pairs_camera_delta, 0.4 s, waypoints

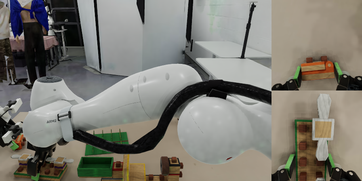R -324 274 721, -26 89 37, 11 -36 93, 64. L -482 214 860, 48 76 44, 27 35 -90, 68. Camera 528, 0 -93 -36

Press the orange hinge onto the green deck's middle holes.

R: position x=+0 y=+0 z=+0 rotation rx=+0.0 ry=-0.1 rz=+0.0 grip=-40 | L: position x=+0 y=-1 z=+0 rotation rx=-0.1 ry=-0.3 rz=-0.1 grip=-45
